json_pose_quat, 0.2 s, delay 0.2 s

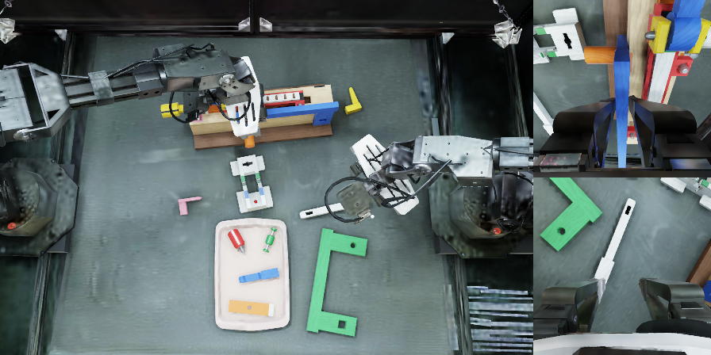R 34 -215 100, 0 25 -97, 80 57 15, 37. L 178 -16 111, 3 -25 -97, 99 12 0, 12. Camera -180 -17 993, 25 -1 -97, 1 -100 1
{"right": {"position": [0.034, -0.215, 0.100], "rotation": [0.060, -0.447, -0.885, -0.113], "gripper": 0.037}, "left": {"position": [0.178, -0.016, 0.111], "rotation": [0.097, 0.657, 0.743, -0.084], "gripper": 0.012}}

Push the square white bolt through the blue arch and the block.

{"right": {"position": [0.025, -0.228, 0.074], "rotation": [0.108, -0.552, -0.820, -0.107], "gripper": 0.038}, "left": {"rotation": [0.097, 0.656, 0.744, -0.084], "gripper": 0.000}}
